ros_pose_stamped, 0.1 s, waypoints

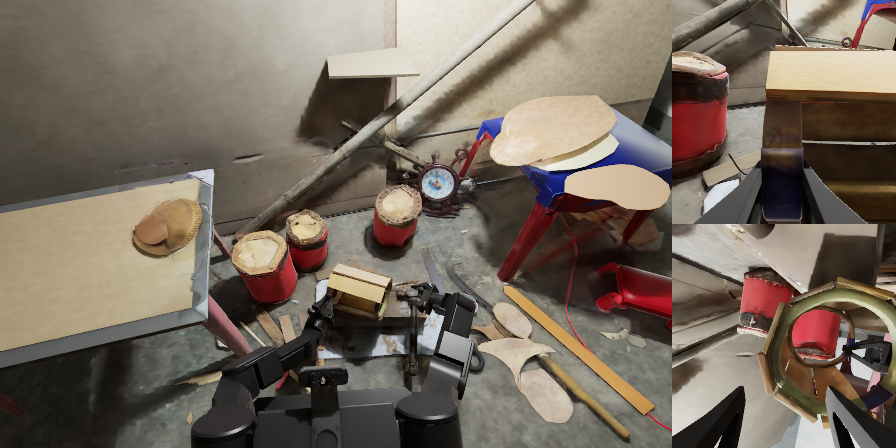R 520 -323 263, 55 73 -39, -83 52 -20, 54. L 541 -4 228, 91 -41 3, -41 -91 10, 24. Camera -94 -33 1430, 65 -1 -76, -5 -100 -3
right_pose: {position: {x: 0.5199, y: -0.3232, z: 0.2627}, orientation: {x: -0.451, y: 0.703, z: 0.190, w: 0.516}}
right_gripper: {position: 0.0540}
left_pose: {position: {x: 0.5413, y: -0.0043, z: 0.2283}, orientation: {x: 0.687, y: -0.111, z: 0.694, w: 0.187}}
left_gripper: {position: 0.0239}

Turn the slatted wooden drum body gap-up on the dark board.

right_pose: {position: {x: 0.4975, y: -0.3594, z: 0.2786}, orientation: {x: -0.502, y: 0.687, z: 0.155, w: 0.501}}
right_gripper: {position: 0.0547}
left_pose: {position: {x: 0.5338, y: -0.0119, z: 0.2471}, orientation: {x: 0.728, y: -0.105, z: 0.659, w: 0.156}}
left_gripper: {position: 0.0000}
